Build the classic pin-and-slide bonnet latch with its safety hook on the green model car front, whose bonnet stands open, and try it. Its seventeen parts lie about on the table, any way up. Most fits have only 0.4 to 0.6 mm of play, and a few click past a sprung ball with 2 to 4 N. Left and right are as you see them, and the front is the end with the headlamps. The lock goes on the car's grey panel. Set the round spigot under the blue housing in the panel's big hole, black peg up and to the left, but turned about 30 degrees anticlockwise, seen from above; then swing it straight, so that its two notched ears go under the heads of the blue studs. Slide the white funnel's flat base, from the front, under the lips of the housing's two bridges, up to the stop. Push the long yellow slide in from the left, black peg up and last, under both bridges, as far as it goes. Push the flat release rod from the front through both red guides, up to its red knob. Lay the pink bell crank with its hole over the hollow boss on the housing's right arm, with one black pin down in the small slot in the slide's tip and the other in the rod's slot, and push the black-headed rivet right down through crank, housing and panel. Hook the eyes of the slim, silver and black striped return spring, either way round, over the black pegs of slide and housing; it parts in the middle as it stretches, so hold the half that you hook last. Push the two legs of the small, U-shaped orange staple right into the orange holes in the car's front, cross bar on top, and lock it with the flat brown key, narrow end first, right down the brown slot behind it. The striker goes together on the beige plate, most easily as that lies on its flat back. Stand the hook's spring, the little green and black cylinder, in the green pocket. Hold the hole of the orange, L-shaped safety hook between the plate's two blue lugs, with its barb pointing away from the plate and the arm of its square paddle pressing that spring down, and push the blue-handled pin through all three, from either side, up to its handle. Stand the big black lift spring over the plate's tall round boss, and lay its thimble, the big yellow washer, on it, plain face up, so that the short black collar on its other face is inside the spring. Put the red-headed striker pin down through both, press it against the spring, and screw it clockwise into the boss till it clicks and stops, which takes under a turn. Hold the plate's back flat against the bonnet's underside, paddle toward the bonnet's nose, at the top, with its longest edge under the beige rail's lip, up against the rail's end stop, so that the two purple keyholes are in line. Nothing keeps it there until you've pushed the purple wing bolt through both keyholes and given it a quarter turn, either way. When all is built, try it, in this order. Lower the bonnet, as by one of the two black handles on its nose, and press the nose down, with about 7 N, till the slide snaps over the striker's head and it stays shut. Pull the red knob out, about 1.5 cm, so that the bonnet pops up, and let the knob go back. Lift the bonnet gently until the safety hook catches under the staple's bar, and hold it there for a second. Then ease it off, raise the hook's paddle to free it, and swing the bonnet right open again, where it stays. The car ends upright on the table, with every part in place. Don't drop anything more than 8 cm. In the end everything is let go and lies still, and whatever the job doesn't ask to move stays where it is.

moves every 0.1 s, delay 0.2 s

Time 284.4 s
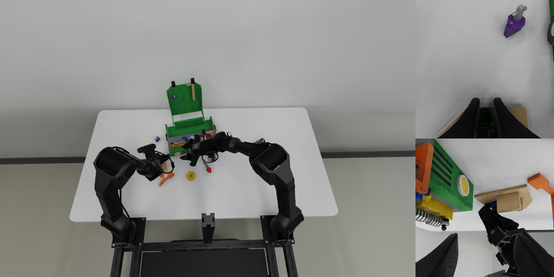C560 R473720360424565510487500401048 L437739366480575563594497534009

L499505497
L499505497
L499505497
L499505498
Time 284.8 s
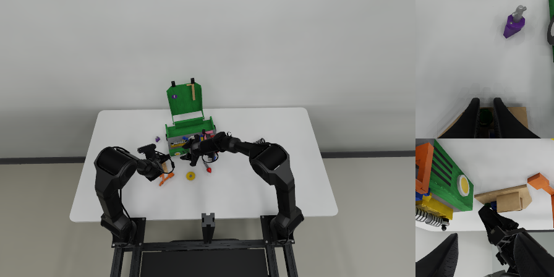C560 R473720360424565510487500401048 L437739367479574564594498534009

L499505498
L499504498
L499504497
L500505497
L500505497
L500504497
L499504497
L500503499
L500501500498501500492
L500501499
L500501497
L500501497
L499501496
L499502497
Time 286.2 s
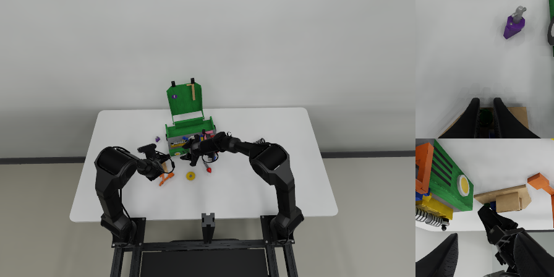C560 R473720360424565510487500401048 L437739367479574564594498533009

L498502498
L498502499
L499502500
L500502500
L501502501
L502502501
L504501500
L504501498
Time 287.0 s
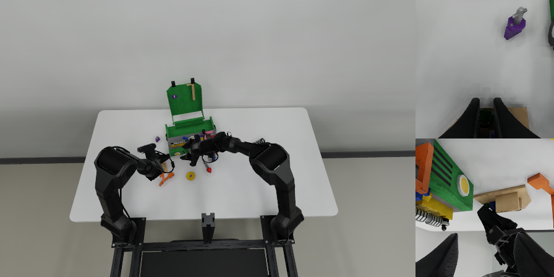C560 R473720360424565510487500401048 L437739367479574564594498533009

L504501497
L503502496
L502502495
L501502494
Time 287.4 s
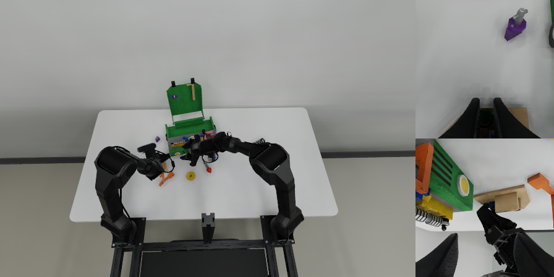C560 R473720360424565510487500401048 L437739367478574563594498534009

L501502494
L500502494
L500502496
L501503497
L501503498
L501503497
L501504497
L501504497
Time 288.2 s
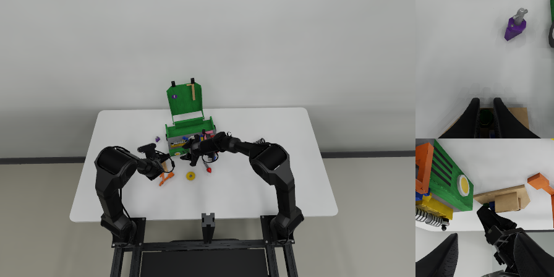C560 R473720360424565510487500401048 L437739367478574564594498534009

L501504497
L501504497
L501504497
L501504497
L501504497
L501504497
L501504496
L501503497
L500503497
L501504496
L501503497
L500503497
L500501498
L500499500500500500492
L500497501
L500495502501500500492
L500495502499500498492
L501495501496500495492
L501495501494500492492
L501495500493500491492
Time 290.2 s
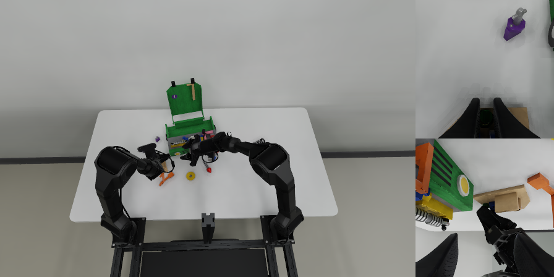C560 R473720360424565510487500401048 L437739367479575563594498533009

L502494502493500491492
L502493502493501491492
L502492503496501494492
L502492503499501496492
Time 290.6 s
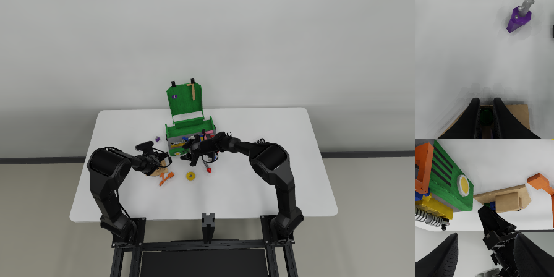C560 R473720360424565510487500401048 L436739367486582555594494534009

L502492503
L501492504
L501492504
L501492504
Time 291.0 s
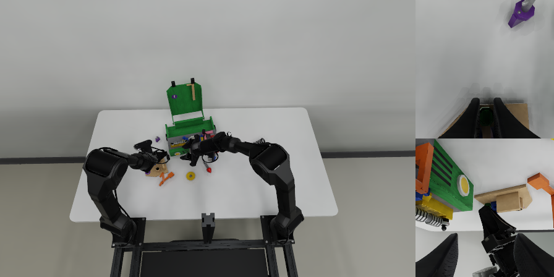C560 R473720360424565510487500401048 L436740366489585551594492534009

L501492504
L500493504
L499494504
L499496503
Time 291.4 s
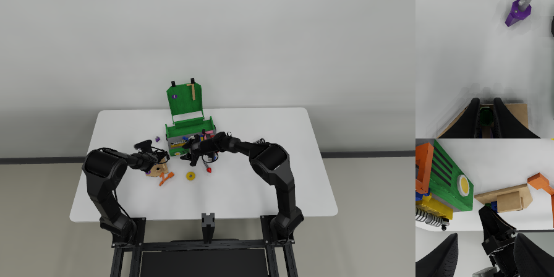C560 R473720360424565510487500401048 L437739366491586551594490534009

L499497502
L499498502
L499499502
L499499502
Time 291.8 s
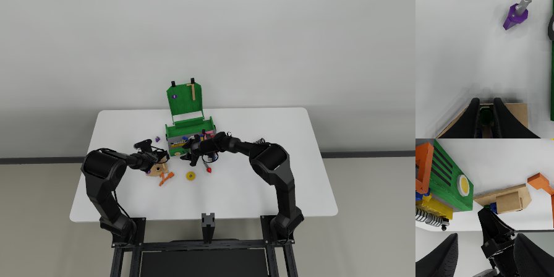C560 R473720360424565510487500401048 L437738367491585552594490534009

hold
hold
hold
L501500500
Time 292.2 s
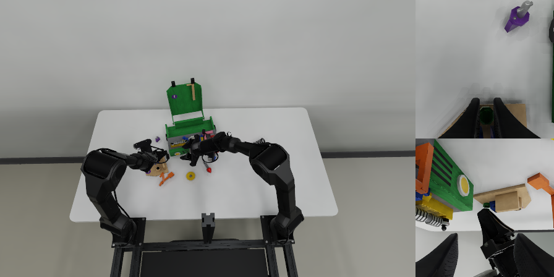C560 R473720360424565510487500401048 L437738367490585552594490534009

L501500500501499500492
L502500500
L502500499
hold
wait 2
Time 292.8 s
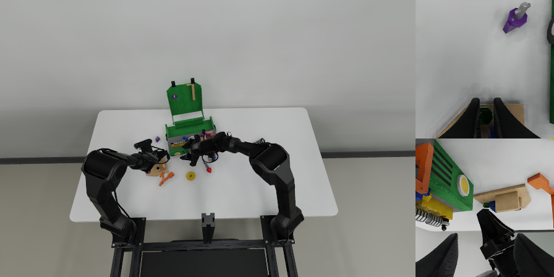C560 R473720360424565510487500401048 L437738367490584553593490534009

hold
hold
hold
L499500499
L499499499501500500492
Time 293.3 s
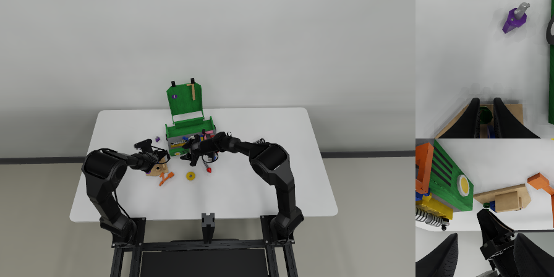C560 R473720360424565510487500401048 L437738367490584553593490535009

L498499499
L498498499502500500492
L498498499
L498499499
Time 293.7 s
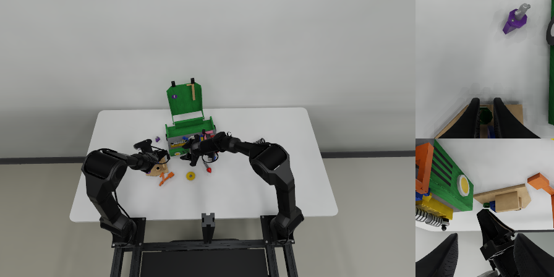C560 R473720360424565510487500401048 L437737367490584554593489535009

hold
hold
hold
hold
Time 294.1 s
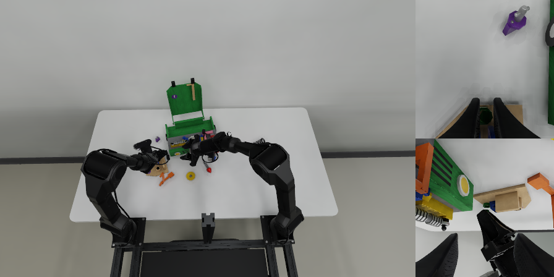C560 R473720360424565510487500401048 L437737367490583555593489535009

hold
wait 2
L500501500
L500502500
L500503500
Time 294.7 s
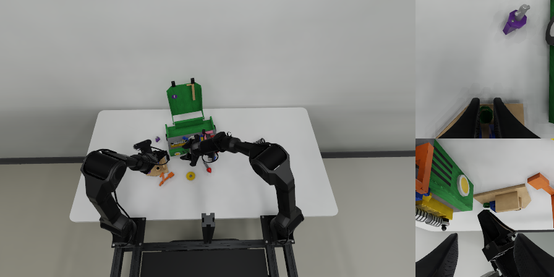C560 R473720360424565510487500401048 L437737367490583555593489534009

L499504500
L499505500
L498505500
L499505500501500503492
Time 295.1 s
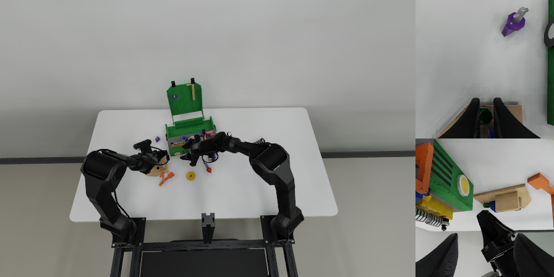C560 R473720360424565510487500401048 L437737367490582556593488534009

L499505499503500506492
L499505498505500508492
L502504497506500509492
L502505497506500508492
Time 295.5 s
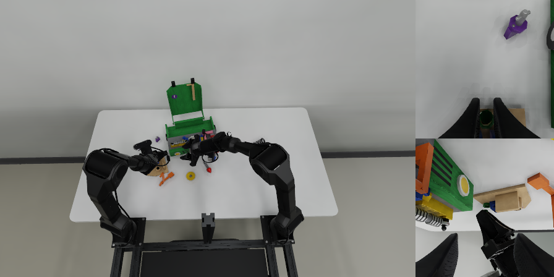C560 R473720360424565510487500401048 L436737367487580558593490534009

L502507498505500508492
L501506498503500505492
L501505499501501503492
L501504498
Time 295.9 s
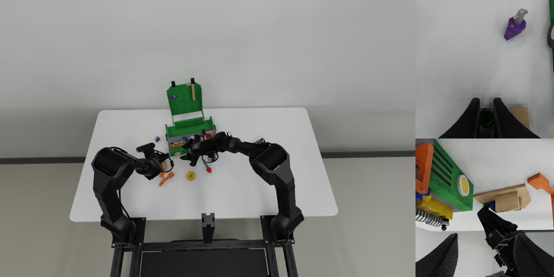C560 R473720360424565510487500401048 L437738367480575563594496534009

L501504498
L501504498
L500504498
L500503498
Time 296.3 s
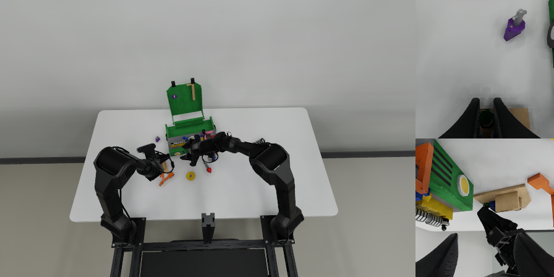C560 R473720360424565510487500401048 L437738367479574564594497534009

L500502499
hold
hold
hold
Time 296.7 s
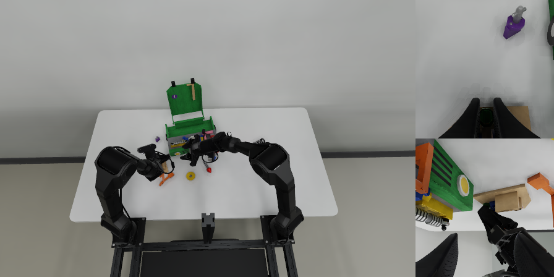C560 R473720360424565510487500401048 L437739367479574564594498533009

hold
hold
hold
L500500500500499500514
L500500500500499500505
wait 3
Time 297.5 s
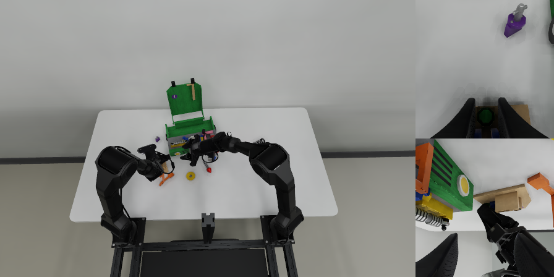C560 R473720360424565510487500401048 L437739367479574564594498533015

hold
hold
R500508494508495494500 L502496497
R500516488516489489500 L503492494
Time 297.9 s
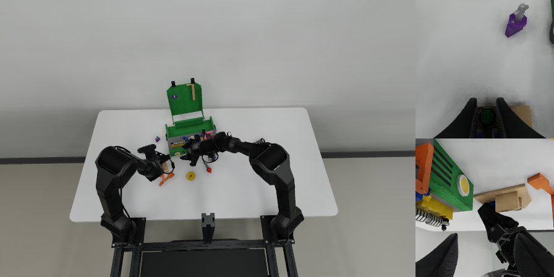C560 R473720360424565510487500401048 L437739366479574564594498534014

R500522484523484484500 L504487490
R501524480526481482500 L503483486
R502521482527481482500 L511475488500503495500
R503518484527480483500 L519469491501504491500
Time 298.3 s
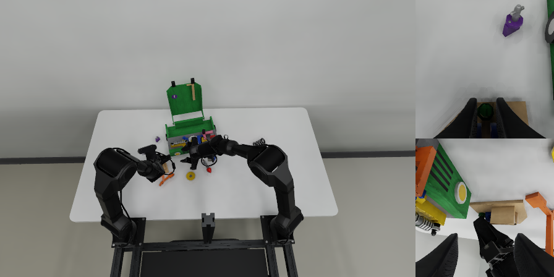C560 R472724357430570513498516401048 L438737365478574564594498534014

R503514486528480484500 L532463505502509483500
R503510487528479484500 L540460517503513478500
R503507488528479485495 L542451525504517476500
R502505489529478485495 L540442528506520477500
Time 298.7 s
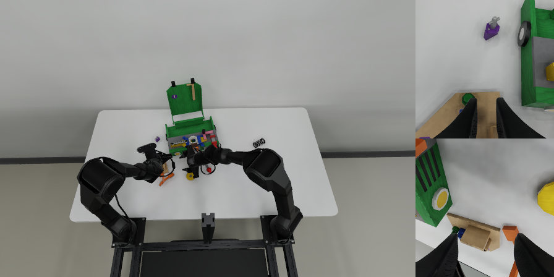C560 R472731351440578518525540412048 L445727363491575566594486530014

R502503489529477486493 L532434522507522481500
R501501490529477486495 L525429515507523484500
R499498490529477487495 L513426504506523490500
R498495491529478487500 L504425496505523495500
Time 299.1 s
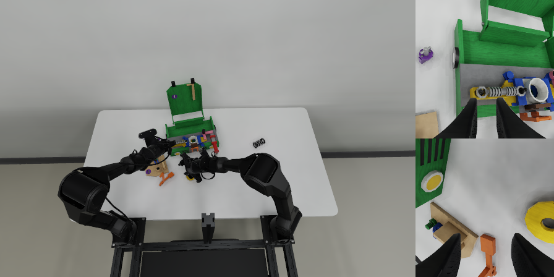C560 R472734347447580527552556435042 L457709372523569568591460509014

R497493490529477488495 L489431483502521502500
R497491490529477488500 L478437474501519507500
R495489490529478489495 L466446465499514512500
R494488489529477489500 L459454459497510515500
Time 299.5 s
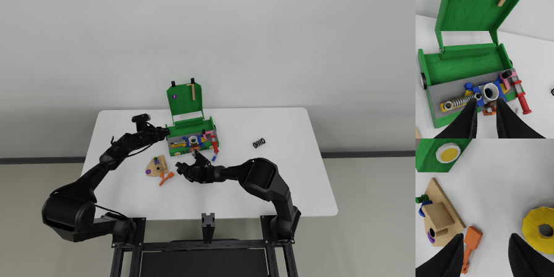C560 R471734343449578537572562469037 L457685371544564563588455484014

R493486488530477490495 L456464457495505517500
R492484487530477490500 L456471457494502517500
R490481486530477491495 L470482470495500512500
R489480485531477492500 L484491484497499506500
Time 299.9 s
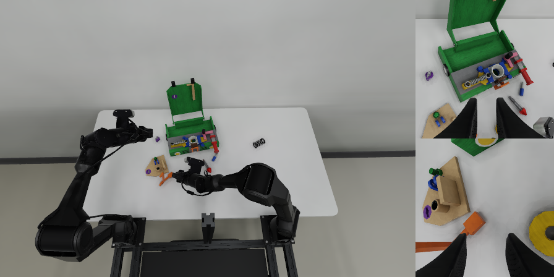C560 R469732339448572545583556506032 L445670359541572557591468475014

R489478483531477493500 L493496494
R488477481531477493500 L496497497
R486479482530478494500 L497496498
R485482483528480495500 L497496498
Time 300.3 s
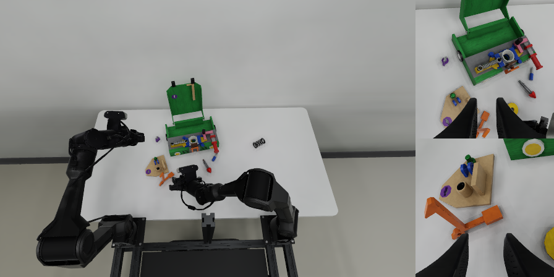C560 R466728333442563552581541542029 L440668354536576554593473476014

R483495493521485497500 L497496499
R481509502515490498500 L498497499
R486511504509494499500
R491503504506497501500
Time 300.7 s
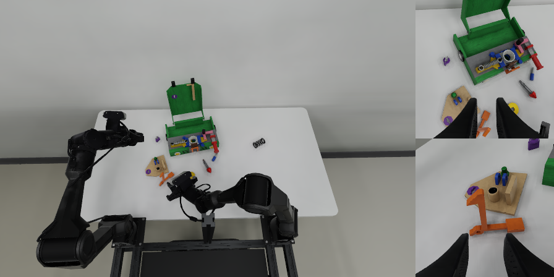C560 R461725329434553553572523566029 L439667353535576554594474476014

R495495504504499502500
R496493503503499503500
R496493503503499502500
R497494503503500502500
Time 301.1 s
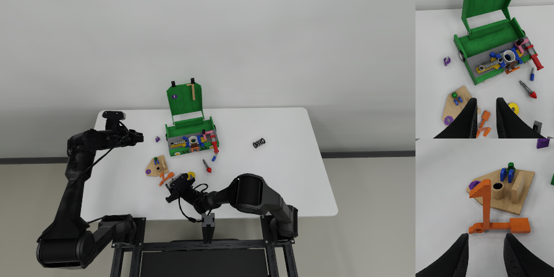C560 R459728329433552553569518570029 L439667353535576554594474476014

R497495502
R498497501
hold
hold
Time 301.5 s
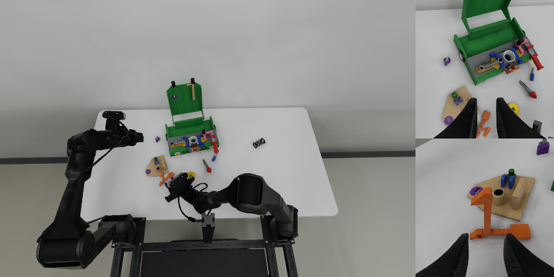C560 R458727330432550554569518570029 L439667353535576554594474476014

hold
hold
hold
R495504504
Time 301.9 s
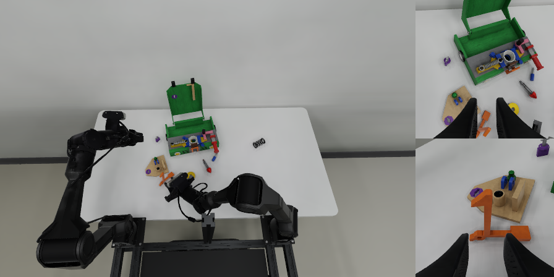C560 R458727330432549554569518570029 L439667353535576554594474476014

R490507509
R487509512
R488509512500500500500
R490509510
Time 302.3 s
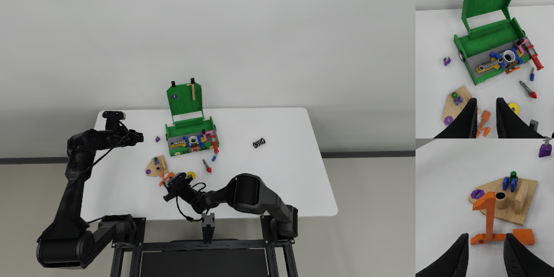C560 R455728331432549555569518570029 L439667353535576554594474476014

R492508507
R494507506
R495506505
R495506505
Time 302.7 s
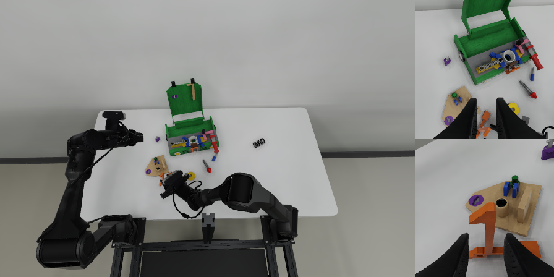C560 R452730334432548555569518570029 L439667353535576554594474476014

R495507505
R495506505
R497505503
R499504502
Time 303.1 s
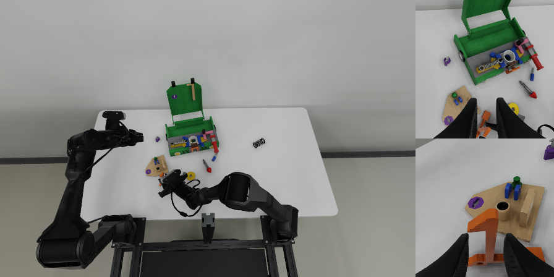C560 R450731336432548555569518570029 L439667353535576554594474476014

R500503501
R501502500
R501502500500499499470
R501502500500499499470
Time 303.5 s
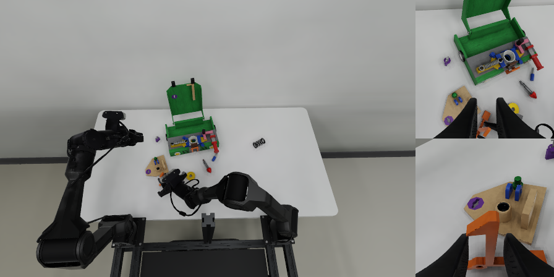C560 R449732337432548555569518570029 L439667353535576554594474476014

R501502500500499499485
R501502500499500499493
R501502500499500500493
R501502500499500500493
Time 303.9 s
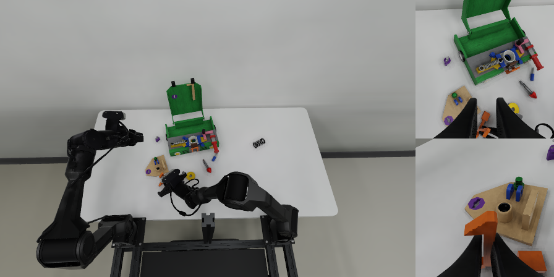C560 R449732336431548555569517571007 L439667353535576554594474476014

R501502500
hold
hold
hold
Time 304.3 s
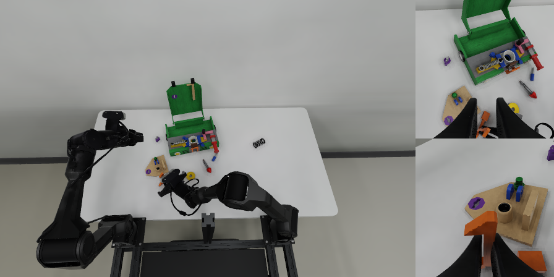C560 R449732337431548554568517571007 L439667353535576554594474476014

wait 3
R501496500
R501491500
R501484500
R501477500
R511462502501501500493
R520451505501502501493
